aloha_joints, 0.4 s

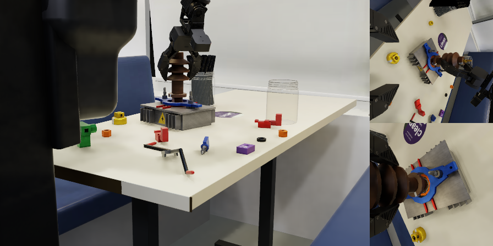R joints -103 -21 102 -87 58 -52 27, 491 78 149, 31 40 -86, -78 62 1, 76. L joints -60 126 -78 -136 68 4 -36, 311 299 204, 47 -63 -61, -80 -59 -1, 84. Camera -680 -699 297, 83 53 -21, 54 -84 0
[-1.043, 2.207, -1.366, -2.382, 1.186, 0.062, -0.633, 0.78, -1.804, -0.366, 1.775, -1.520, 1.009, -0.901, 0.470, 0.71]

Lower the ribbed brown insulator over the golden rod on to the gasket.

[-1.043, 2.207, -1.366, -2.382, 1.186, 0.062, -0.633, 0.79, -1.784, -0.365, 1.784, -1.526, 1.031, -0.884, 0.466, 0.60]
